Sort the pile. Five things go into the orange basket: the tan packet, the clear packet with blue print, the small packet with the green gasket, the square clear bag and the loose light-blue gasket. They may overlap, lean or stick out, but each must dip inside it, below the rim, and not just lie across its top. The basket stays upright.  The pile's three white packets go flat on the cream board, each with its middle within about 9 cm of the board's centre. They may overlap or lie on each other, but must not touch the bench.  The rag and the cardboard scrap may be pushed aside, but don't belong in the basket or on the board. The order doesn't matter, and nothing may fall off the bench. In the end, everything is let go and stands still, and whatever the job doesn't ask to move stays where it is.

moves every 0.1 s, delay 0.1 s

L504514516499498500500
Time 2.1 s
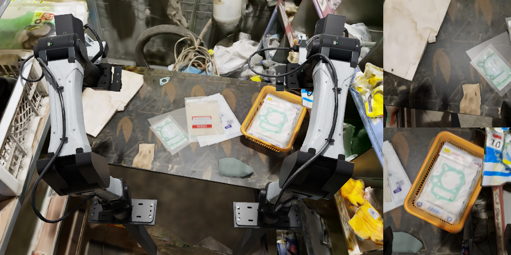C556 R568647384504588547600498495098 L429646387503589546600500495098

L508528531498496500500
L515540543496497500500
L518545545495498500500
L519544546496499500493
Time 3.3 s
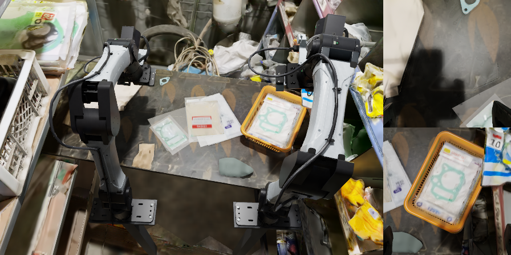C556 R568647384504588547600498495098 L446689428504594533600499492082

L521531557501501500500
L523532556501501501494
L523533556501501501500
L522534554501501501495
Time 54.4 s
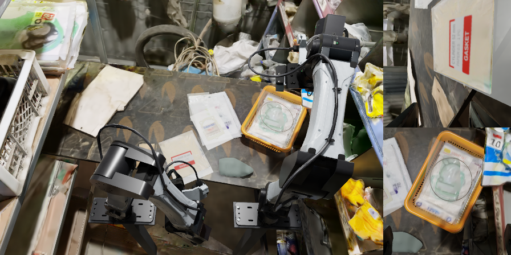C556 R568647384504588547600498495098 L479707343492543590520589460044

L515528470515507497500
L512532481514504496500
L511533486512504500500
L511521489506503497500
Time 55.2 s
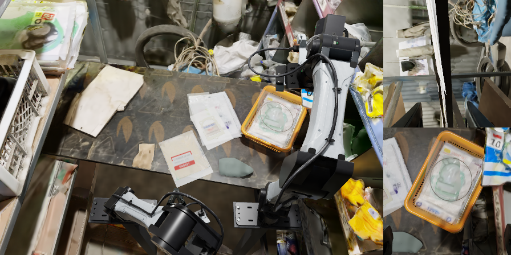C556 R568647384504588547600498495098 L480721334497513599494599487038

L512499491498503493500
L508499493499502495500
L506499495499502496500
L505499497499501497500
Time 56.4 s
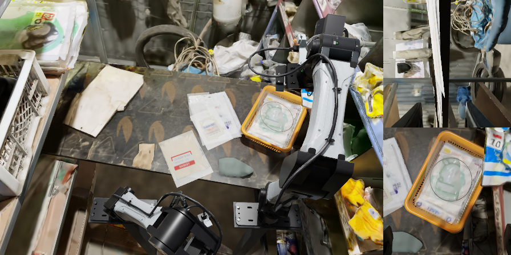C556 R568647384504588547600498495098 L483721331500514599500599486038

L504499510501503501500
L508497520501506502500
L507497529502506504500
L504495534503504507500
L500497534503502507500
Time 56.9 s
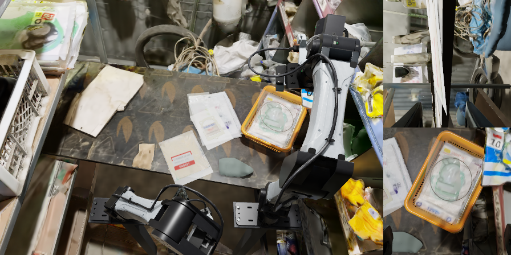C556 R568647384504588547600498495098 L485721336504515599502599485038

L498497533502501506500
L494494522501499504500
L492490511501498503500
L493489503500498502481
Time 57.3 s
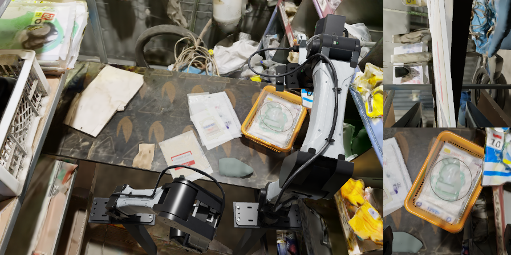C556 R568647384504588547600498495098 L485720345502515599501599485038

L492488502500498501481
L494475503500499504473
L495462504501501508481
L497453511499505515500
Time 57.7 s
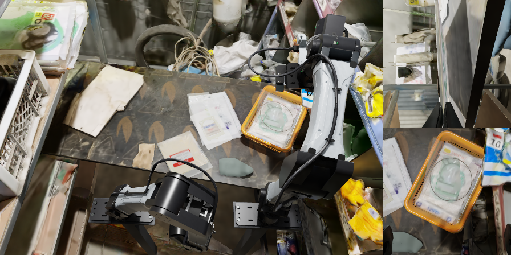C556 R568647384504588547600498495098 L485713345502515599500599485003

L498451517497509521500
L496457523496509525500
L495464523496510529500
L493475522496512535499
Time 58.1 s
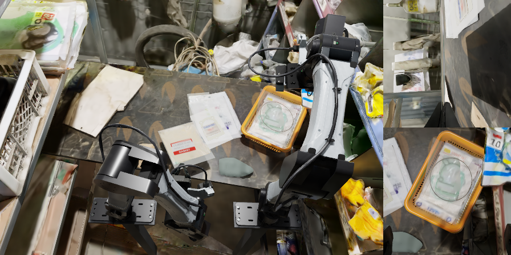C556 R568647384504588547600498495098 L486697349508523597499597477002

L492481520495514540499
L491477522494508519499
L491471525493501496499
L492481518495500496499
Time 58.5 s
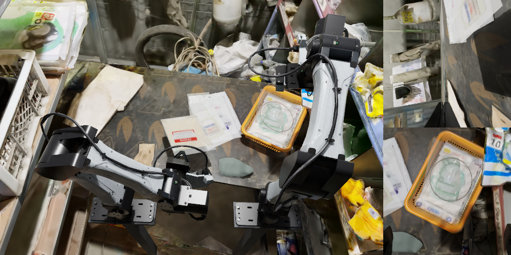C556 R568647384504588547600498495098 L486686355513531594495595470002

L493500508498501507499
L496514502499502513499
L497515502499501511499
L497513502499500509499
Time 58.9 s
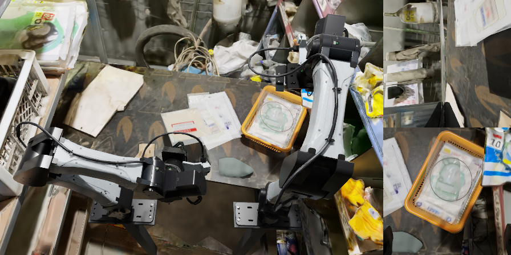C556 R568647384504588547600498495098 L485681358516532593500595467002

L497511502499500507499
L497509502499500505499
L498505501
L500502501
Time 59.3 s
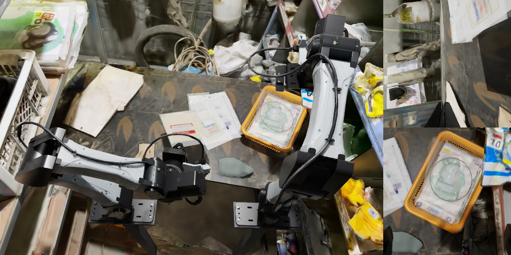C556 R568647384504588547600498495098 L484684359514534593494594467002

hold
hold
hold
hold
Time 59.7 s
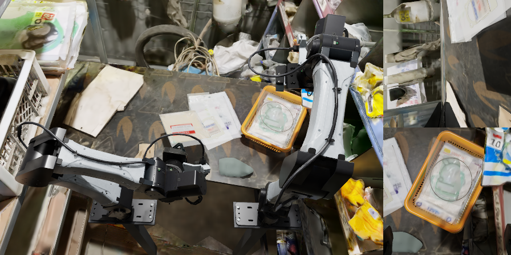C556 R568647384504588547600498495098 L484684359514534593493594466002

L518503505500512510499
L537506510500524522499
L546506514501529523499
L549508514501530519499
L558509516500530512499
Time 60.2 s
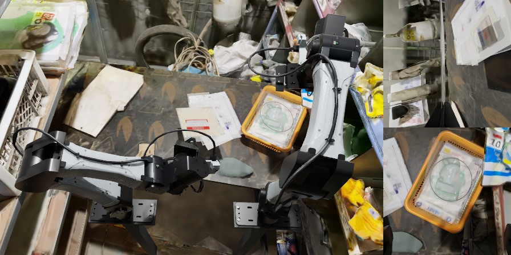C556 R568647384504588547600498495098 L496683364527533590490594469002

L566509517499532507499
L571506519498532505499
L576497519499532501499
L580487520500532497499
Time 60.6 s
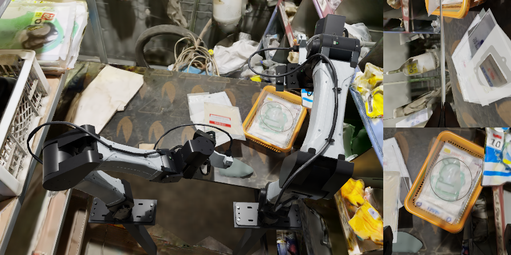C556 R568647384504588547600498495098 L513687373545536581478593471002

L579485521500532495499
L577486521500531496499
L577485520501531496499
L574486521501529495499
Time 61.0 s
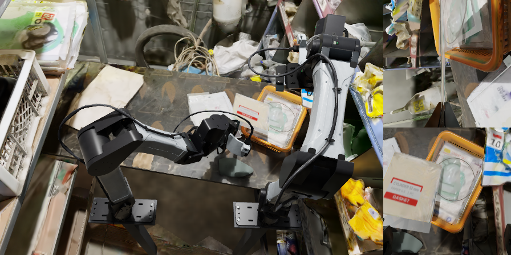C556 R568647384504588547600498495098 L534687383564536567473593476002

L570488524502526495499
L549504519502517495499
L530519513501509496499
L515525504500504498499
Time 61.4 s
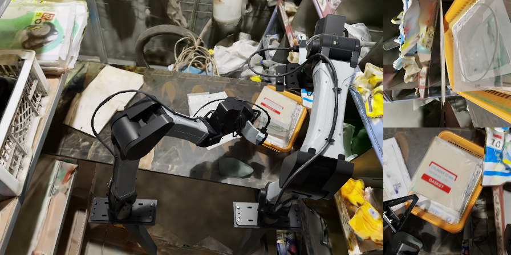C556 R568647384504588547600498495098 L552689393577533555472594482002

L509522503
L507508501
L505506500
L504511498495502505499
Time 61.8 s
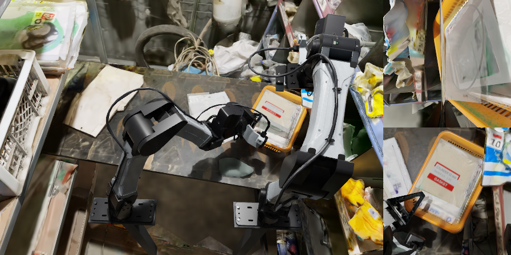C556 R568647384504588547600498495098 L554695394578531555474595483002

L505517498491502510499
L505522498488501513520
L502527497486501514521
L503518497491501508513
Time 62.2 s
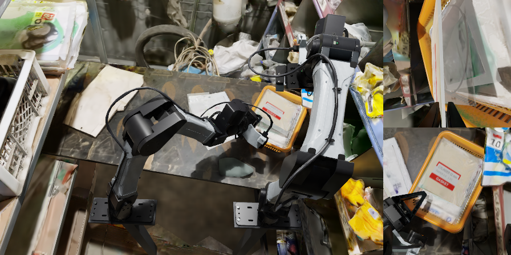C556 R568647384504588547600498495098 L553701393572546551460588476014

L511494503497501499500
L511490503499501496500
L509492502499501497500
L509493501499501497500
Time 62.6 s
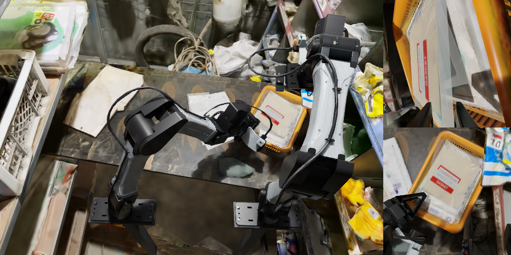C556 R568647384504588547600498495098 L552705393569553549455585472021

L509493501499501497500
L507494501499501497500
L505497499
L503499499
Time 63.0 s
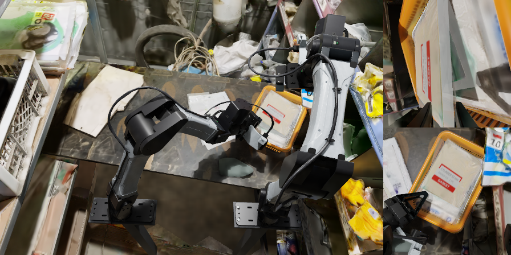C556 R568647384504588547600498495098 L554703394570551549457586472021

hold
hold
hold
hold
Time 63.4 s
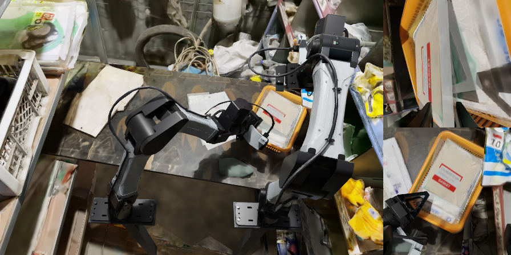C556 R568647384504588547600498495098 L555703393571551548457586472021

hold
L491495494
L482491487
L472484482499499500500
L466473480
L461466489493490494500
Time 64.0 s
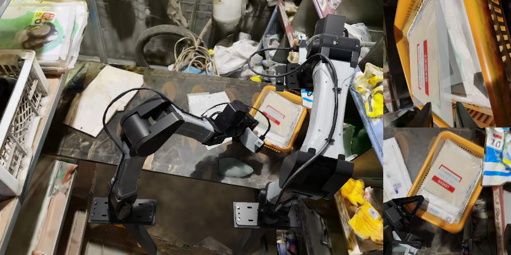C556 R568647384504588547600498495098 L550703390570553548456585470021

L456469497486480492500
L456488506477469490500
L459502511472460488500
L462513513470457488512
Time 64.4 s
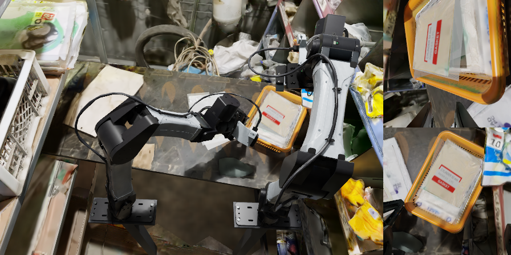C556 R568647384504588547600498495098 L539695389565557550468580450021

L464513513470457487512
L469507515472458486513
L474503516473458486508
L477504516473459487512
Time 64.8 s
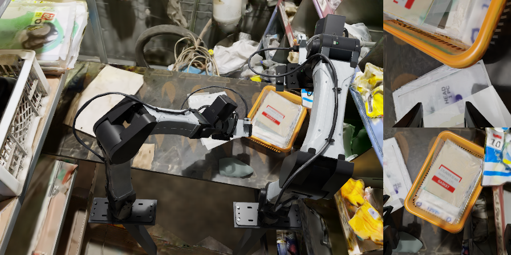C556 R568647384504588547600498495098 L528703391546573551498558418038

L478510515472460488508
L477515513471461489511
L478515512471461489508
L480514510471462489512
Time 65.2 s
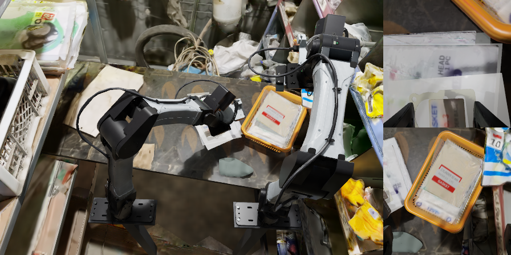C556 R568647384504588547600498495098 L520707396531585542537530412053

L481514510472463489508
L484518509477470492511
L486522508481476494508
L490525505489488498509
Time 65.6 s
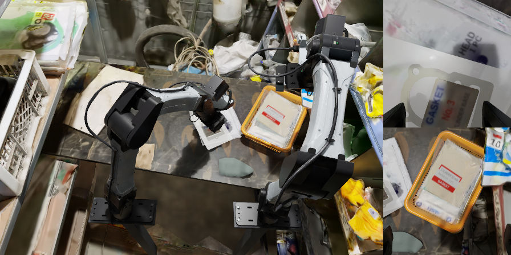C556 R568647384504588547600498495098 L512713400524593527568503427068

L493525503496496501506
L496515501
L496508498
L495506496
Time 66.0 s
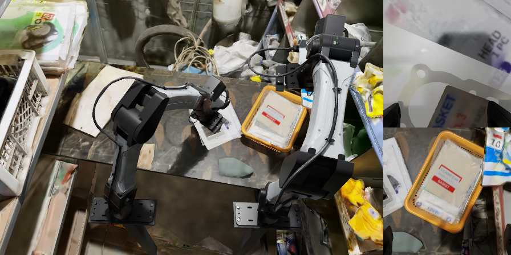C556 R568647384504588547600498495098 L511718402523594523574498433075

L495506496
L495506496
L494506495
L494506496
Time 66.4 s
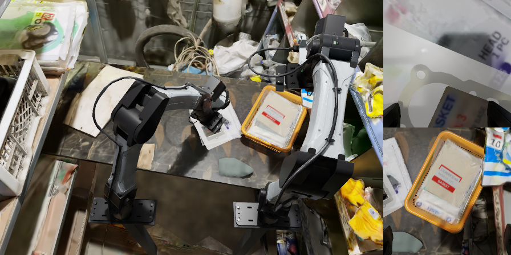C556 R568647384504588547600498495098 L511718402524594524574498432075

L494505496
L495504496
L495504496
L496504496
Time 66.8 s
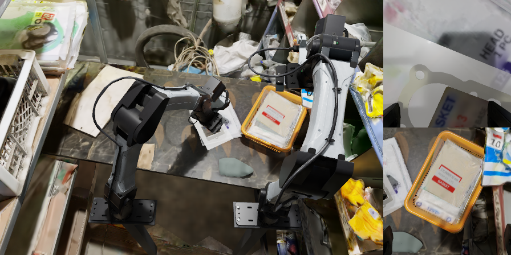C556 R568647384504588547600498495098 L511719402524594524573499432075

L497504496
L497504497
L497503497
L498503497
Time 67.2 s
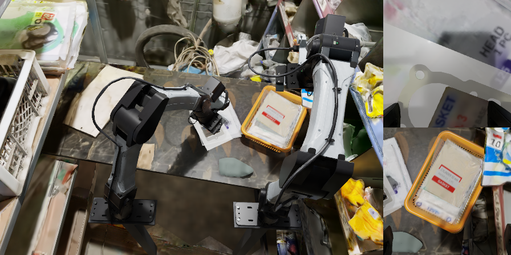C556 R568647384504588547600498495098 L511719402523594524573499432075

L499503498
L499503499
L499502499
L499502499
L499502499
L499502499
L499502499
L499502499
L499503499
L499502499
L490503491499497500500
L481504482499493500500
L474505474499491501500
L472505472499490500500
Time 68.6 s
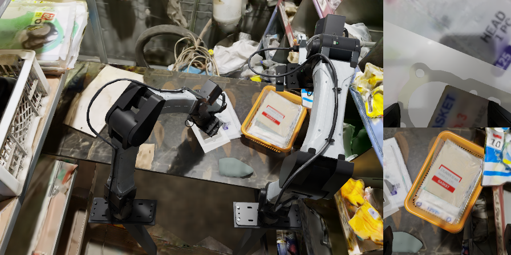C556 R568647384504588547600498495098 L507719398523594524574499433075

L473505471499490501500
L475505470499490501500
L477505469499490501500
L478505467499489500500
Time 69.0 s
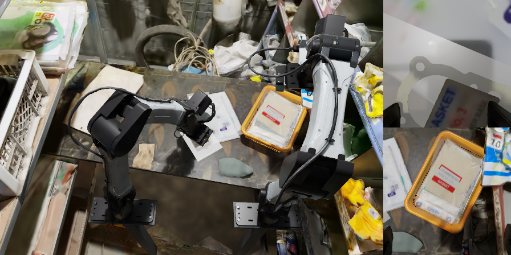C556 R568647384504588547600498495098 L497719389521594527580499440075

L481504465499490500500
L482504464499490500500
L484504463499490500500
L486504463499489500500
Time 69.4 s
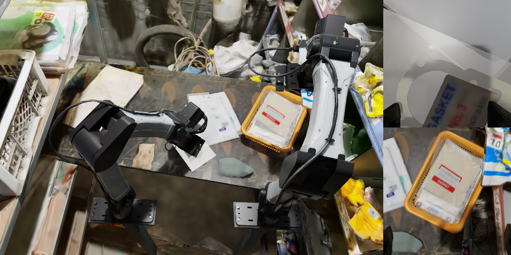C556 R568647384504588547600498495098 L491720379519594529585499447075

L487504464500491500500
L487502466500491501500
L487489481511493499500
L489475497522495497500
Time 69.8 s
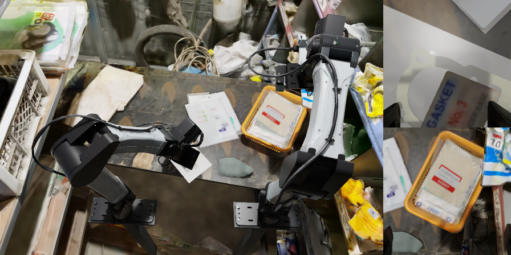C556 R568647384504588547600498495098 L485720366516594531589500454075

L492461502534499507500
L499449505544502517500
L512445501545505521491
L519445497545505520491
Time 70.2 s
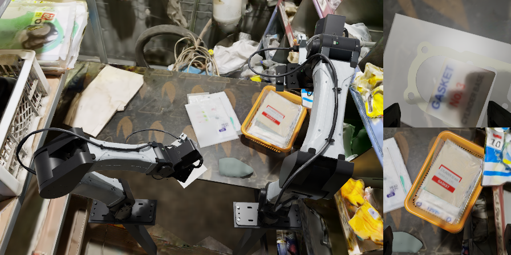C556 R568647384504588547600498495098 L479716359505585553582527449073

L531449490540508516485
L540455482536510512489
L540469473530512512486
L539482465525514513491
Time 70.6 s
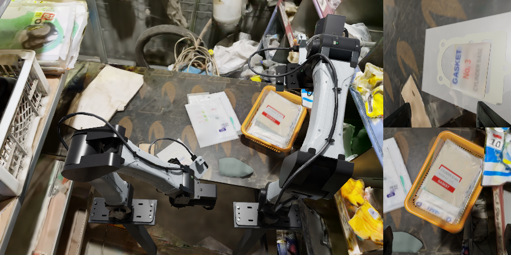C556 R568647384504588547600498495098 L480708351486560579549574453054

L536496458520515514489
L533506453516516516493
L530520462515511506493
L525530471515507496500
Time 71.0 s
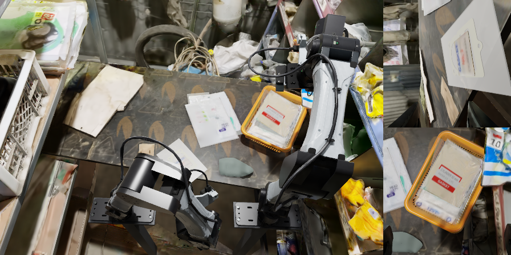C556 R568647384504588547600498495098 L484708339486532594507595469041

L519536482513504495500
L517537486511504498500
L517524489505503495500
L517513490501503492500
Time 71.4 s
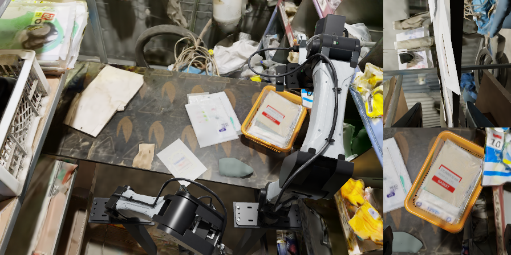C556 R568647384504588547600498495098 L485719335488513598493599486038

L518504490498503489500
L517504491497503490500
L516504491497503491500
L515504491498502491500
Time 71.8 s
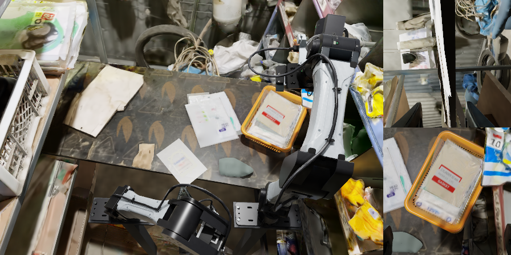C556 R568647384504588547600498495098 L486720335489512599494599488038

L513503493498502493500
L507502496499501495500
L503501499
L502501499
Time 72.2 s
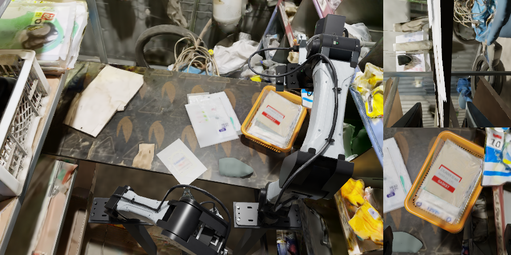C556 R568647384504588547600498495098 L489721333491514599500599486038

hold
hold
hold
hold
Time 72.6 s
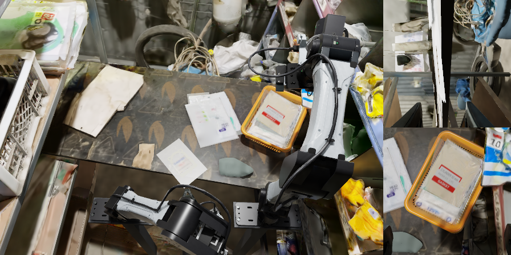C556 R568647384504588547600498495098 L489721333491514599501599486038

L500500509
L501499518500500501500
L498497526501498503500
L494495531501496505500
L493495530500496504500
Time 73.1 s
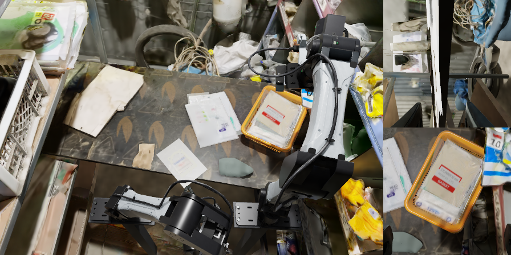C556 R568647384504588547600498495098 L490722337490514598503599486038

L493494529500495503500
L494489519500496502500
L495487509499497500500
L496485503499498500481
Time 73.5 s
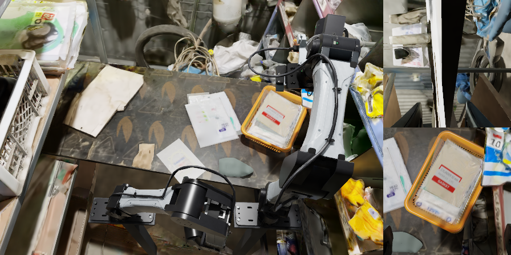C556 R568647384504588547600498495098 L488722345484514598502599486038

L496484501499498500481
L496470502499500504473
L497456504499501506481
L498443513495506512500
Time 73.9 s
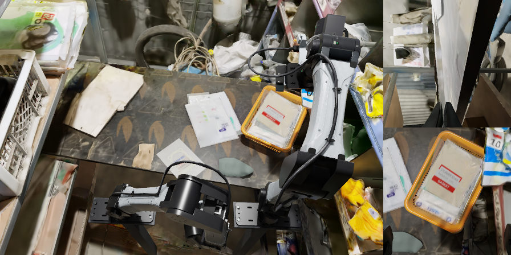C556 R568647384504588547600498495098 L488716345485514598502599486003

L499439522492511517500
L494442530489513527500
L492449532488515536500
L489457529490510517500
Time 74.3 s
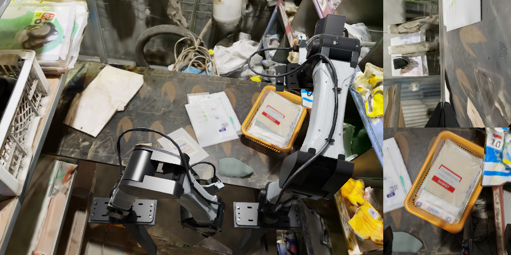C556 R568647384504588547600498495098 L489698350492525597498597475002

L487463528492503494499
L486473520496501495499
L487489510499502506499
L490503504500502512499
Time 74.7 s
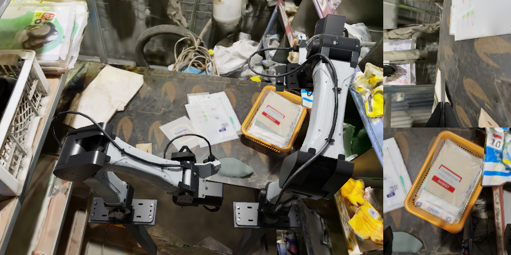C556 R568647384504588547600498495098 L488686357499534594508594466002

L491504504500500509499
L492503504500500506499
L493503504500499504499
L494502502500500503499
